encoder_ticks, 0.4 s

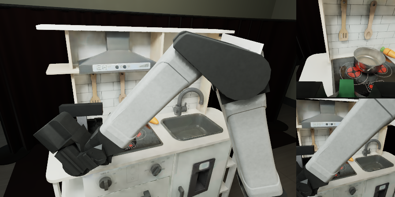R joints 63 114 62 12 70 37, 328 308 83, 96 -19 -22, -19 -98 2, 23. Camera -146 322 424, 86 -34 -39, -35 -94 4
2761,3341,2755,2185,2839,2464,23

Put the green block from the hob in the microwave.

2719,3259,2659,2309,2809,2354,0
